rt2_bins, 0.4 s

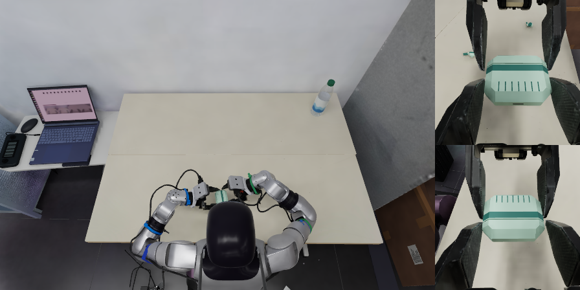R 227 10 141, -14 79 -60, 99 16 -1, 53. L 223 36 133, 14 -92 -36, -99 -16 2, 54. Camera -98 26 1049, 52 1 -85, 0 -100 -2

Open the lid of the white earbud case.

0 130 124 129 182 137 128 124 128 128 127 74 119 128 136
